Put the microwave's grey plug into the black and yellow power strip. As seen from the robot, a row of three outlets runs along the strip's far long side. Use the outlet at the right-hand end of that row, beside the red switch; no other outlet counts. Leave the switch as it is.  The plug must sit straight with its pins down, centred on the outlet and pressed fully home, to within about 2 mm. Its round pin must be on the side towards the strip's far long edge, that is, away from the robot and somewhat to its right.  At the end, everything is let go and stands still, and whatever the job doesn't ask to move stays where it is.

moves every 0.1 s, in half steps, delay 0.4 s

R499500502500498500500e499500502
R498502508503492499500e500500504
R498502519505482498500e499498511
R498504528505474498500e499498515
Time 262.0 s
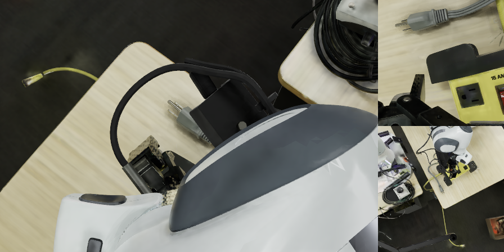C575 R496636271502594535562526426087e578494270

R496504531505466498500e501496521
R497502534508460497500e501494525
R496500536511454496500e502494528
R496500536512450494500e502494528
R497502534512446494500e507494528
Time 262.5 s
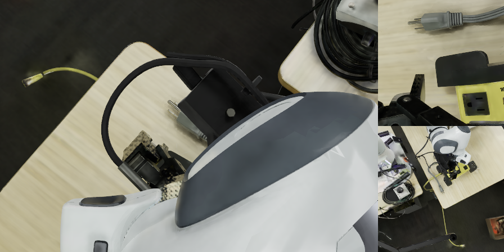C575 R496637274498592539574527438087e578494272

R500502529512442493500e507494528
R501500525512440493500e510494527
R505498522513440491500e514492527
R507500519513440491500e515492525
R511502514513442491500e514494522
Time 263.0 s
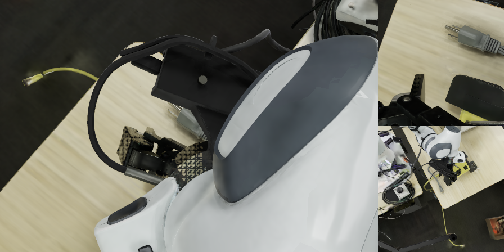C575 R495638283485589544595526481087e578492278

R515502511513444491500e516494518
R518500509513446491500e517494515
R519500507512450493500e516494512
R519502507511456492500e513494510
R520504505511462492500e512496508
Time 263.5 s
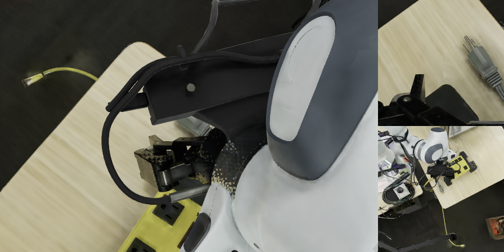C575 R497639288469585542592515537087e581491284

R516502503508470493500e509496504
R513500502506478496500e507498503
R508500502503488499500e505498503
Re502500501
hold
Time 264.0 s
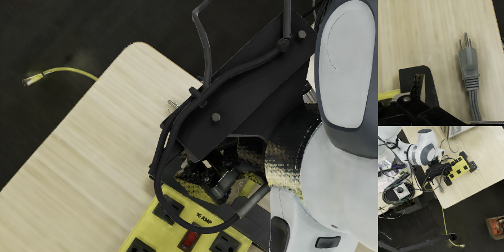C575 R502640289460584536569502572087e584490287

hold
hold
hold
R490526513496500500462
R479554521491500500462
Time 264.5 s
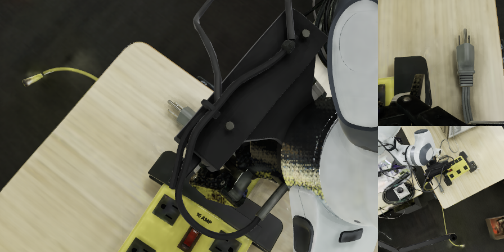C575 R504640290458584534564500577087e584490288

R470576530489500499466
R465572528493500501476
R476542513496500503486
R487522505499500502495
R494508504
R494508504
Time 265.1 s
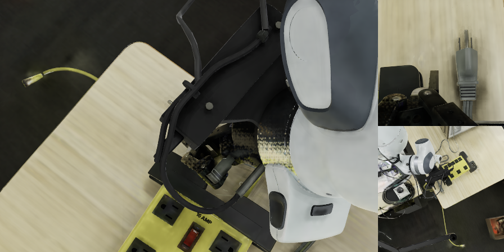C575 R500651294458586530564504577060e574495297

R497508501
R497504501
hold
hold
R500500500500500500460
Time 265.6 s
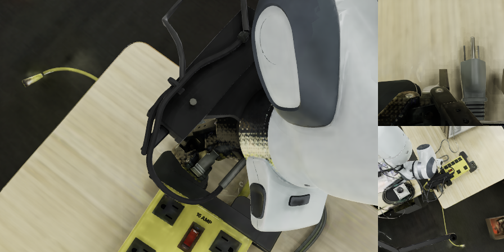C575 R497656296458586529564505577050e568500302

R500500500500500500460
R500500500500500500460
R500500500500500500464
R500500500500500500474
R500500500500500500479
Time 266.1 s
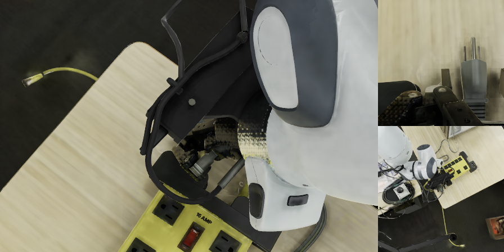C575 R497656296458586529564505577041e567500302

R500500500500500500479
R500500500500500500479
R500482500
R500464500
R502458501508500484490
R504474500509500480490
R502480496514500471490
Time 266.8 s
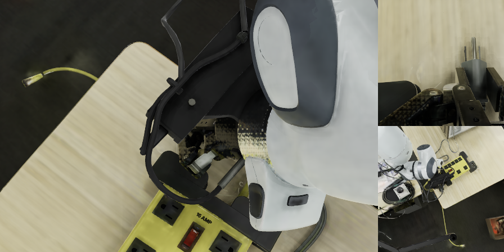C575 R497655296458586529564505577021e568500301

R503484499510500478490
R504476497505502471490
R503482495500500476490
R503474495499500464490
R500470491492500461490
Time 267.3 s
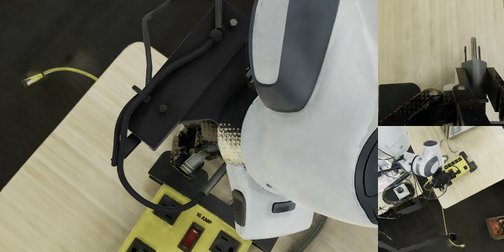C575 R497648296469588535563491577021e573496296

R501474489489502468490
R495472487484502468490
R504476482478502463490
R493464472468506456490
R487466472466506460490
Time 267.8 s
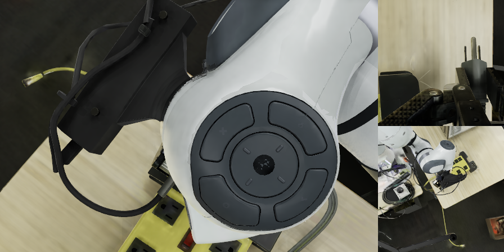C575 R497642295495594534559476577021e575494294

R491474467463506461490
R488478464462506464490
R488478461462508464490
R486484460462508464490
R485488457462508464490
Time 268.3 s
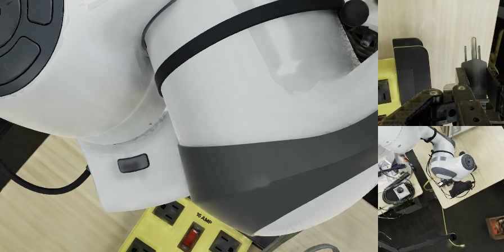C575 R496635290527596511553475581021e570498300

R484492459461508466490
R484492459461508466490
R483500461461508466490
R481504460461508466490
R483516461466506469490
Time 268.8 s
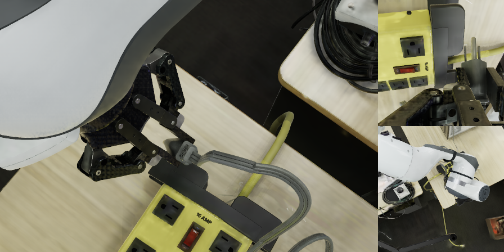C575 R494631280556580477553487583021e556514314

R483522461469506472490
R488512474483504485490
R493500492494502495490
R496484503
R501488498
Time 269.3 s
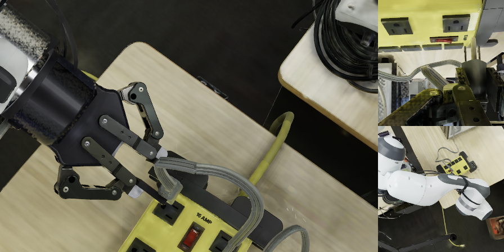C575 R491634270572548451557498582021e543539320

R501500494
R500500496
hold
hold
hold
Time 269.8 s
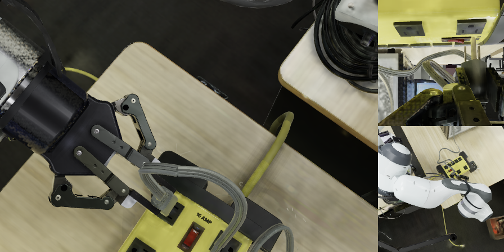C575 R490635268574543448558499581021e540547319

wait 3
R500508500
R503516499
R503516499
R502518501
R500518500
R500516500
R500518500
R499518502
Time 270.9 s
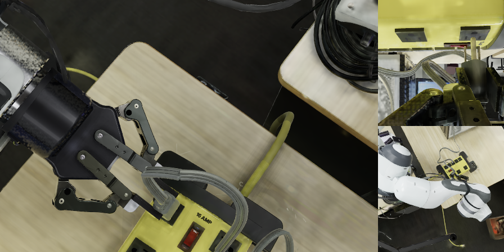C575 R490637268574542447558499581021e540548319

R500522500
R501526498
R501516498
R501516498
R501522498
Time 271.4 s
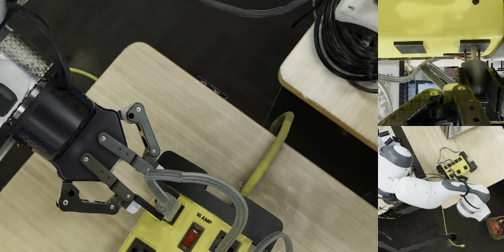C575 R491640268574542447558499581021e539550319

R501526498
R501528498
R502532496
R504536497
R504538497
R504542497
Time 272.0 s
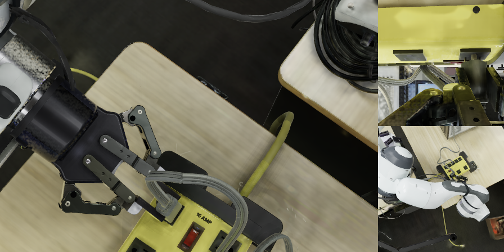C575 R491641268574541447558500581021e539551319

R502536496
R504540497
R504544497
R504548495
R500500500500500500490
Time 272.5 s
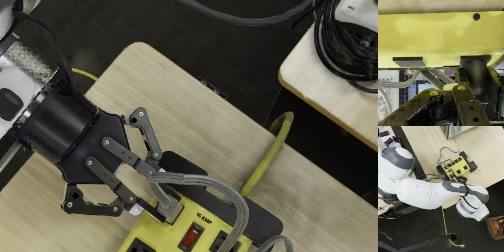C575 R491643268574541447559500581021e539553319

hold
hold
hold
R500500500500500500516
R500500500500500500516
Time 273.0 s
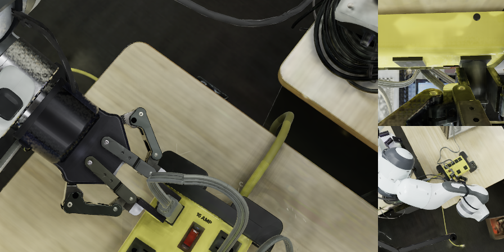C575 R491643268574540446559500581021e539553319

R499500502500500500519
R499500502500500500511
R489492510500500500516
R477484516500500500514
R461468526500500500531
R455458530500498500522
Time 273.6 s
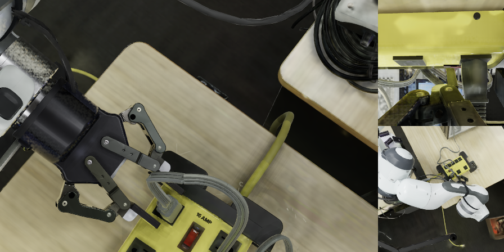C575 R491643268574540446559500581039e539553319

R458456529500498500534
R462462524501500498526
R479482512501500498516
R492496503500500500507
R501504498
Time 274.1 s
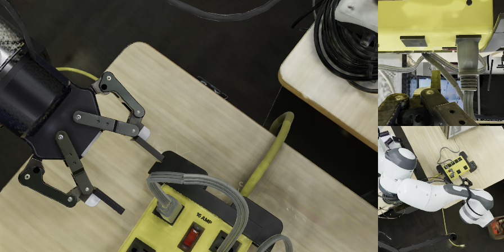C575 R484635273574540446559500581066e537557317

hold
hold
hold
hold
hold
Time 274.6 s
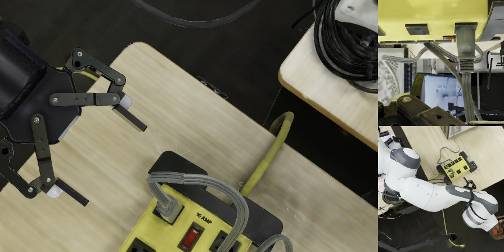C575 R480632276574540446559499581087e535561314

hold
hold
hold
hold
hold
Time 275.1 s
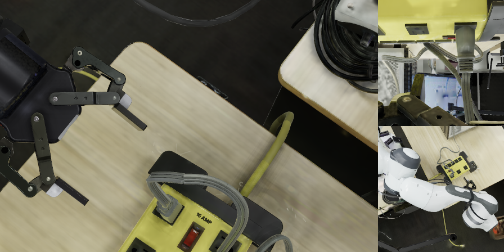C575 R480632276574540446559500581087e535560314

hold
hold
hold
hold
hold
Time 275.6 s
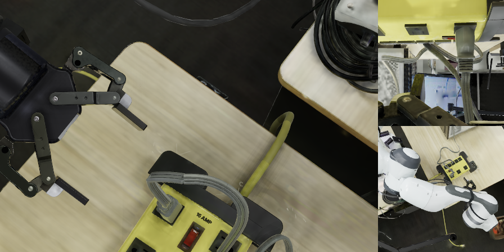C575 R480632276574540446559500581087e535560314

hold
hold
hold
hold
hold
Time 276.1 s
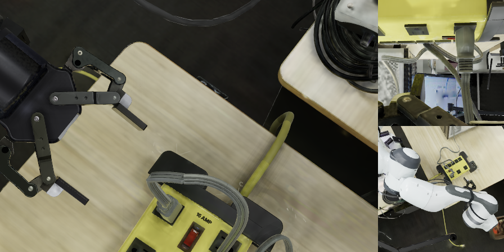C575 R480632276574540446559500581087e535560314

done
